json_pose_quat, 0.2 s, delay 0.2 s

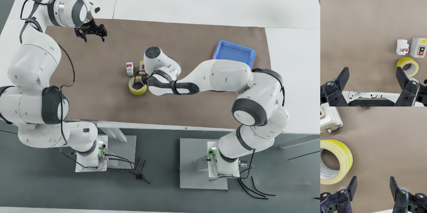R 329 33 94, 0 0 -100, -26 -97 0, 63. L 502 357 282, 0 0 -100, 9 -100 0, 89. Camera -183 -6 1142, 35 0 -94, 4 -100 2
{"right": {"position": [0.329, 0.033, 0.094], "rotation": [0.001, -0.991, 0.131, 0.001], "gripper": 0.063}, "left": {"position": [0.502, 0.357, 0.282], "rotation": [0.002, 0.999, 0.046, 0.002], "gripper": 0.089}}

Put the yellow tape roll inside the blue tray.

{"right": {"position": [0.357, 0.085, 0.090], "rotation": [0.001, -0.991, 0.131, 0.002], "gripper": 0.064}}
